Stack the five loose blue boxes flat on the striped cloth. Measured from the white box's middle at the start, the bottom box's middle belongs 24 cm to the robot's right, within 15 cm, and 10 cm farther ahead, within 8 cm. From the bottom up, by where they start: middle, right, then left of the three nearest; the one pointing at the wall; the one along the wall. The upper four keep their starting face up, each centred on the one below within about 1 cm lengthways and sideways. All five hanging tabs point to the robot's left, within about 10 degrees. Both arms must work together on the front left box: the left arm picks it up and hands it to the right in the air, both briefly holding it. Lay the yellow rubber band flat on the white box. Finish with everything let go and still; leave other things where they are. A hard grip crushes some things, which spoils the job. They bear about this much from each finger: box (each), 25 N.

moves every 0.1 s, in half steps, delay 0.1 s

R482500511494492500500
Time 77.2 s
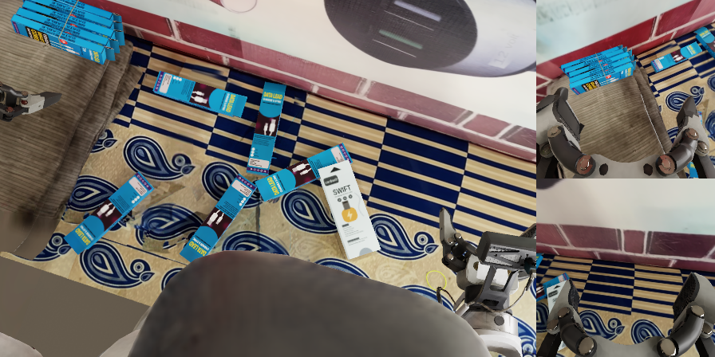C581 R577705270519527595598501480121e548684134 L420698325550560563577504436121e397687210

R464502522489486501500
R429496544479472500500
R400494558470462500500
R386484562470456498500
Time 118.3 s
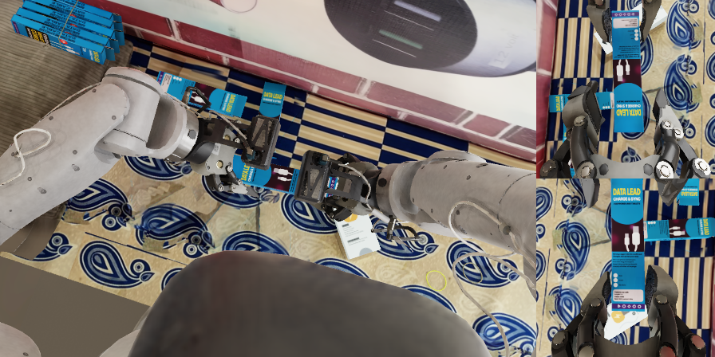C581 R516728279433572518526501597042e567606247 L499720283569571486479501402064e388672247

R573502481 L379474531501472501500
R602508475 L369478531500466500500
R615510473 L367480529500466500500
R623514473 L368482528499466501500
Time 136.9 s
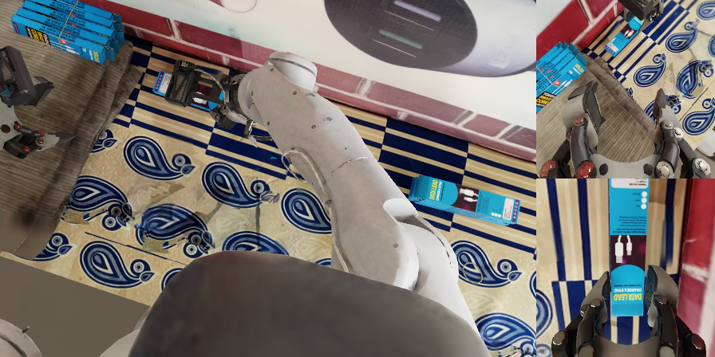C581 R476751322456587524532491594042e534656247 L431705305565569533544501410064e364641211

R501500499500500500487e504508498
R503500500500500500494e505510497
R499500499497502503494
R497492500500500500494
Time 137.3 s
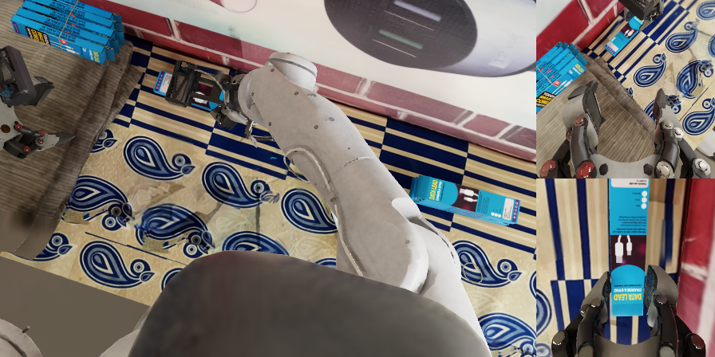C581 R477751322456587523532491594042e535655248 L431705305565569533544501410064e364641211

R499486501501500499504
R501466501
R505450507
R503460508
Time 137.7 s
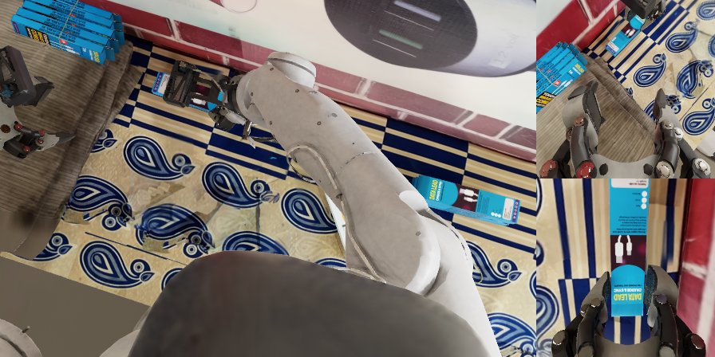C581 R477747321456587523533492594042e537652249 L431705305565569533544501410064e364641211

R499478507
R496490504
R496490504
R498490506
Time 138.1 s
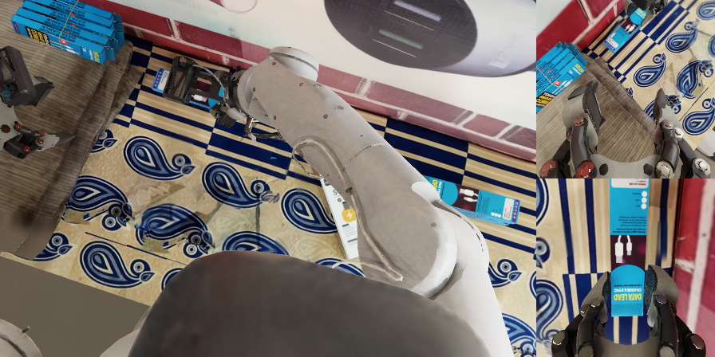C581 R477745321457587523533491594042e540648250 L431705305565569533544501410064e364641211

R496490504
R497494503
hold
hold
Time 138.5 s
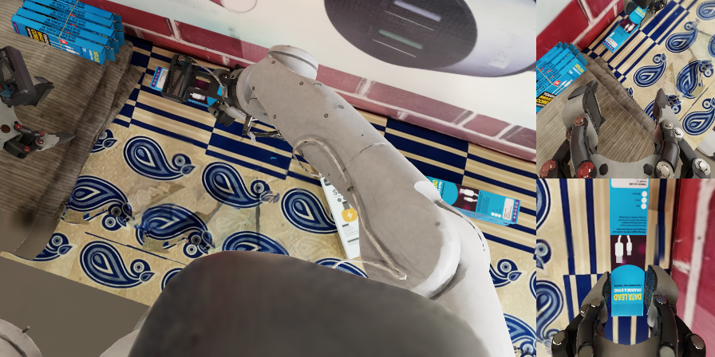C581 R476744322456587523532491594042e540648250 L431705305565569533544501410064e364641211

hold
hold
R511490491500510500500
R520482483500520500500
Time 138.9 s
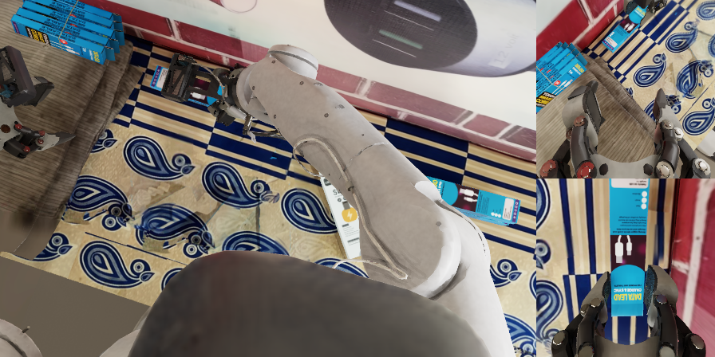C581 R477744322457587525535490593042e544645251 L431705305565569533544501410064e364641211

R543460463499536501500
R561444450499550501500
R569440438497554500500
R567442439499556501500e595458486
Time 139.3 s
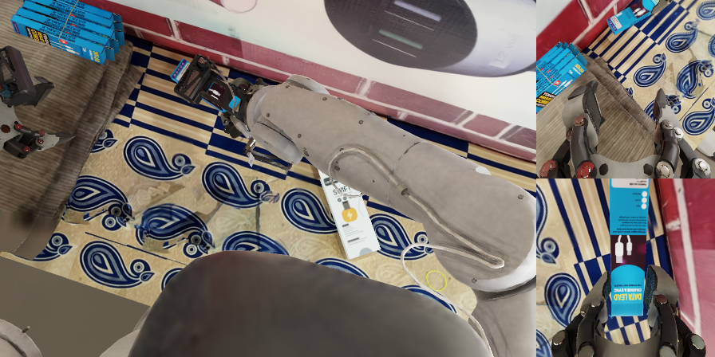C581 R487735314468587538564490576042e559635252 L431705305565569533544501410064e364641211

R564456439499556501500e583482482
R563466441497558503500
R563480444499556501500
R562488445500556503500
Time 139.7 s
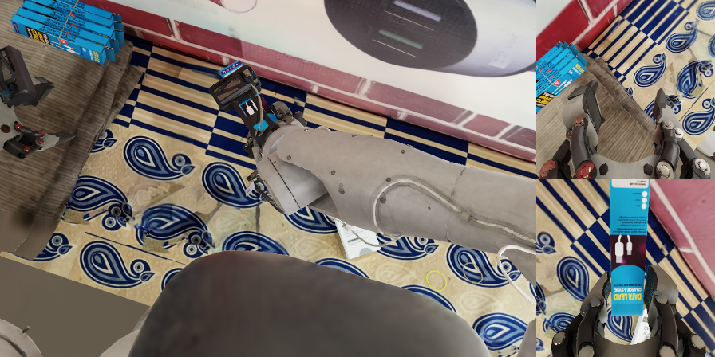C581 R501727304487586549590489542042e573631249 L431705305565569533544501410064e364641211

R562500442499558501500
R560504441497558503500
R568500451500556497500
R582496453501562496500e468432509
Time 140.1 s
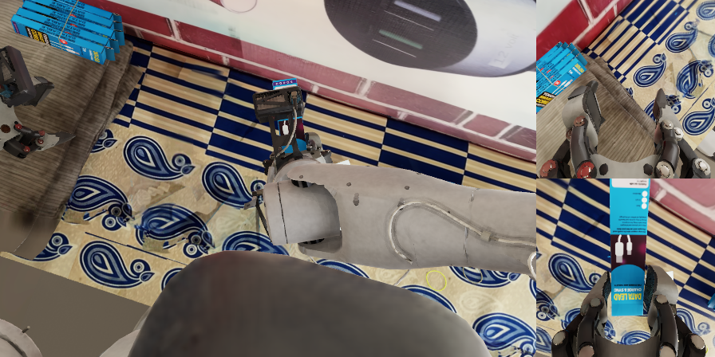C581 R511728294503587548600493506042e576629248 L431705305565569533544501410064e364641211

R593496449502570494500e489464501
R602496446501576493500e503484497
R603498444500578494500
R602498446500576494500
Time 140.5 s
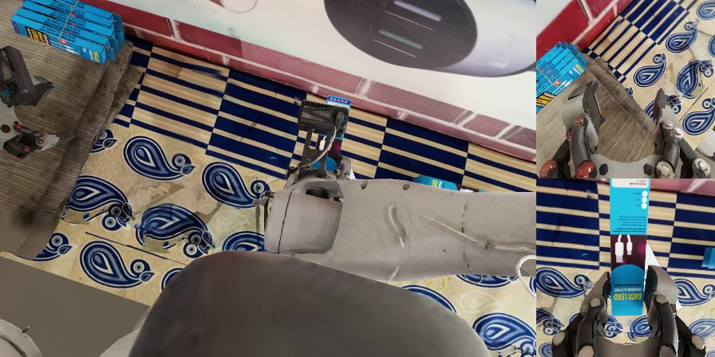C581 R526727287524587543593492464042e574623248 L431705305565569533544501410064e364641211

R590502449500572497500e491466498
R577502459500562497500e484456500
R578494473502556494500
R576496471501558499500
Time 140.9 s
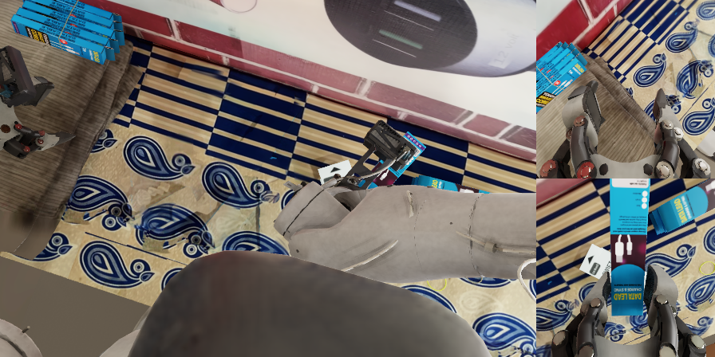C581 R542728278542587526566491425042e575619247 L431705305565569533544501410064e364641211

R578498470501560499500
R578500473501560499500e515478489
R578502473500560497500e515476489
R581498478500558497500
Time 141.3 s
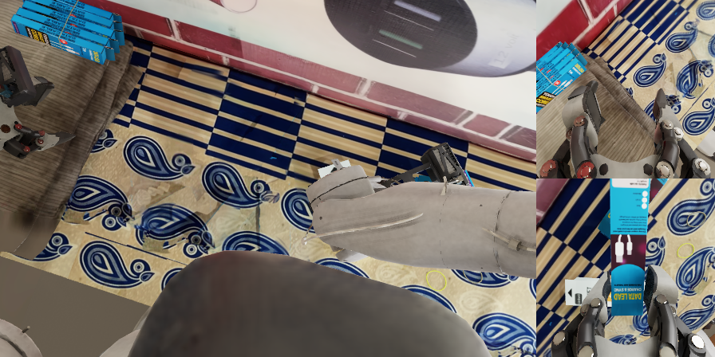C581 R557728271549587506528490404042e580617245 L431705305565569533544501410064e364641211

R578500478501558499500
R577502477501556499500
R556502482500542497500
R539500489500528497500
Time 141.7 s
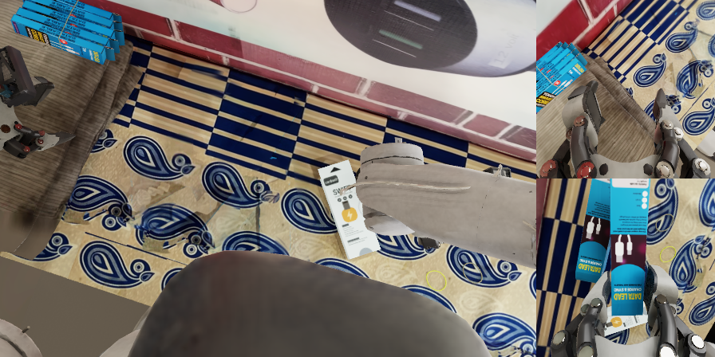C581 R571728267548587488492491401042e586616242 L431705305565569533544501410064e364641211

R518500495501512499500
R511500496
R504500498
hold
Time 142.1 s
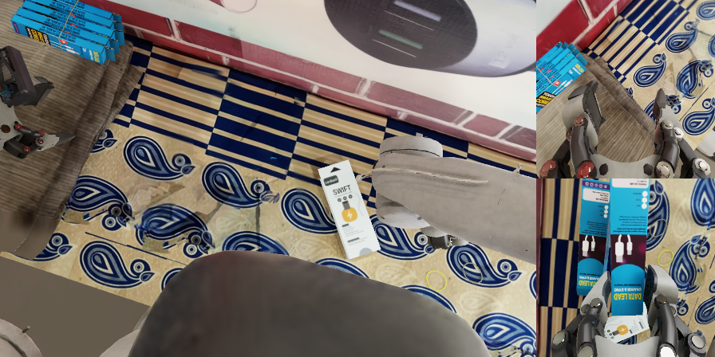C581 R573728266548587486487491401042e587617240 L431705305565569533544501410064e364641211

hold
R505502510500504500500
R504506520500506500500
R507512538500510500500
R503518551499514501500
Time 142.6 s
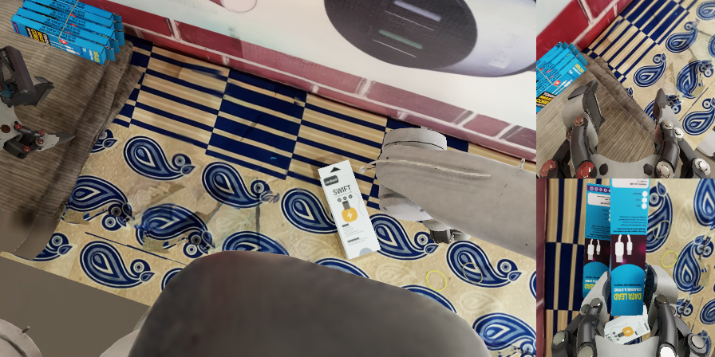C581 R574729270547587484483491402042e587619241 L431705305565569533544501410064e364641211

R505520555500516500500
R504522549500514500500e489550512
R500524527500508500500
R498524511
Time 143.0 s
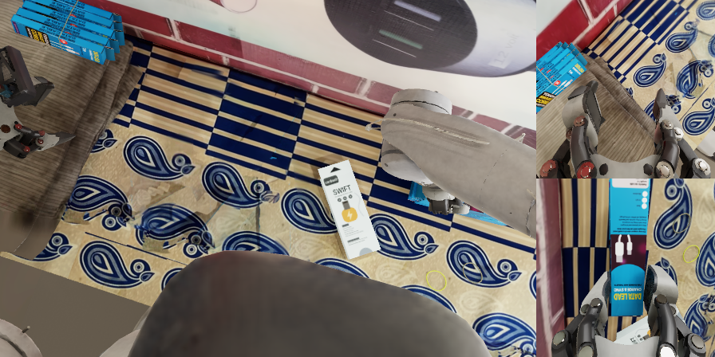C581 R576733279546587480474491404042e584624244 L431705305565569533544501410064e364641211

R496518502
R497512500
R497508500499500501518e505518497
R497504500499500501518e505516497
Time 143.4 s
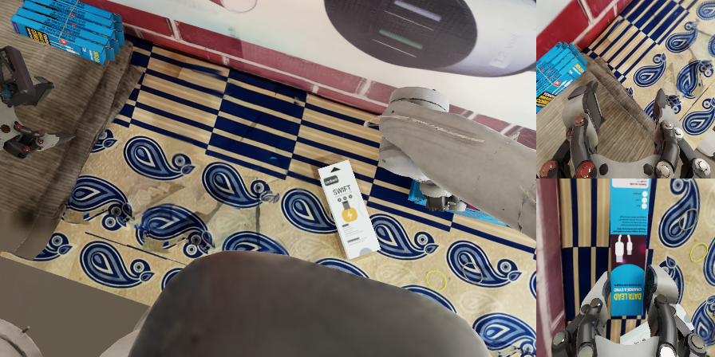C581 R576735280546587480474491404046e584627244 L431705305565569533544501410064e364641211

R497504497499502501513
hold
hold
hold
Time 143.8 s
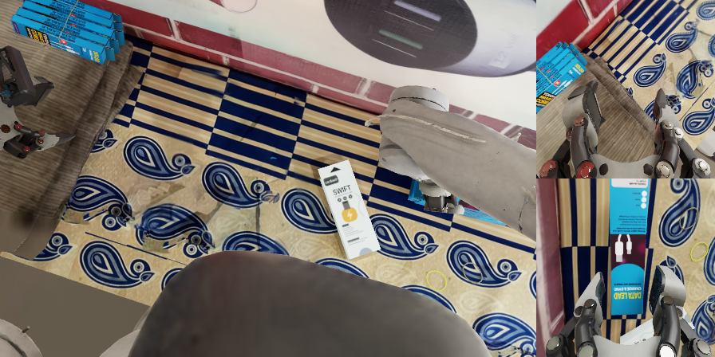C581 R576735279545587479474491404059e585628243 L431705305565569533544501410064e364641211

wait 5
R500486500
R500470500
R499446489503500503500
R499430477506500505500
R494450428511502518496
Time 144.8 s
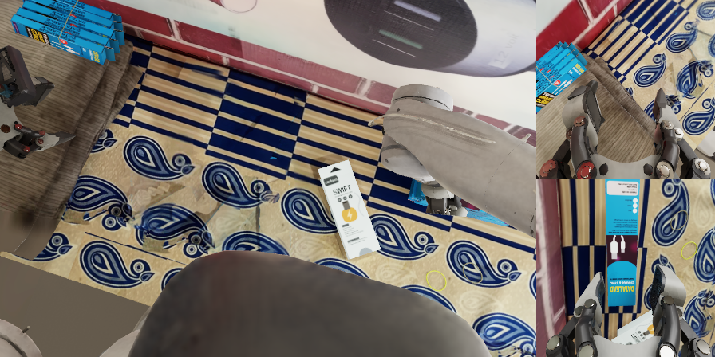C581 R575727276544587480474491404059e591624239 L431705305565569533544501410064e364641211

R489476386516504527500
R489502365514504529500
R491514372514504529500
R493558400510504522500
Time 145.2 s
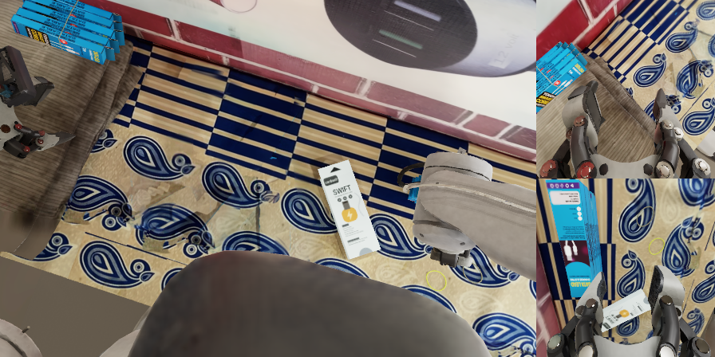C581 R572726254527596490473498404056e605620224 L431705305565569533544501410064e364641211

R494594428505504515500
R495588448501502508500
R498562460499500507500
R499528483
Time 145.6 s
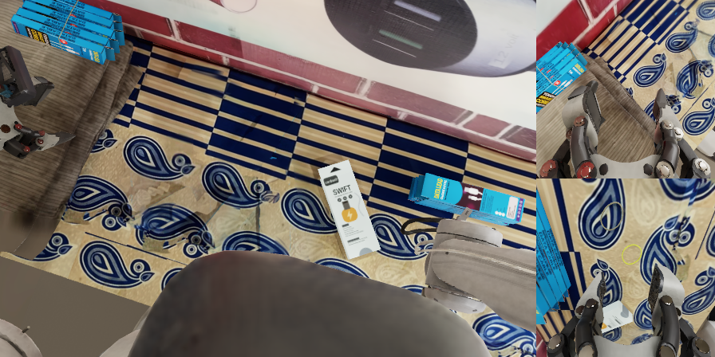C581 R571741245519598494473499404056e611626217 L431705305565569533544501410064e364641211

R502510491
hold
hold
R500506500
R499512501
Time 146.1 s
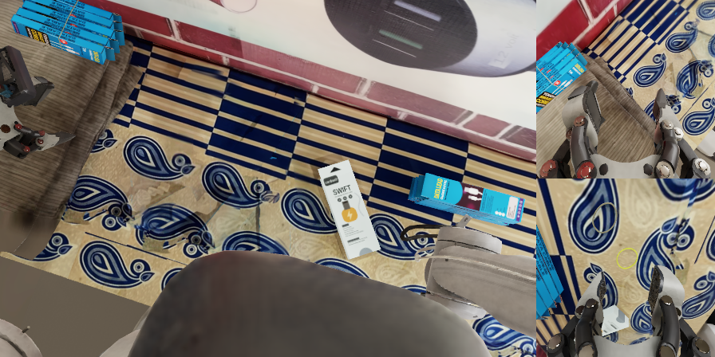C581 R571742244518598494472499404056e611628217 L431705305565569533544501410064e364641211

R500514500
R500514500
R500514500
R499512499
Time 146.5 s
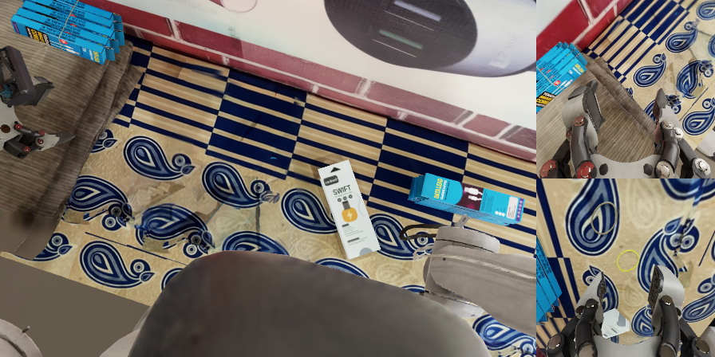C581 R571745244518598494472499404056e611629218 L431705305565569533544501410064e364641211

R497514500499500499495
R499516501499500499495
R499512501
R497512500
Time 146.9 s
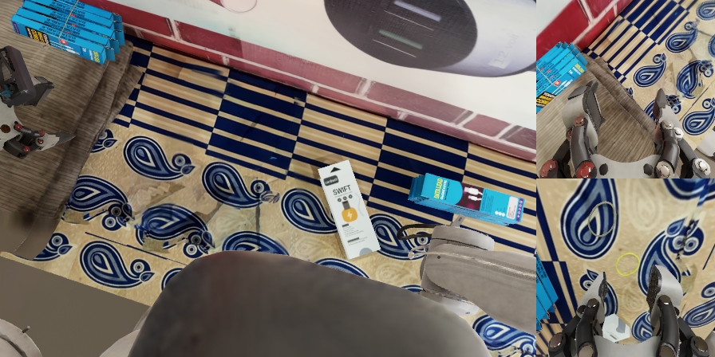C581 R571747244519598493472498404051e610631219 L431705305565569533544501410064e364641211

R497514503
R499512501
R499510501
R497510500
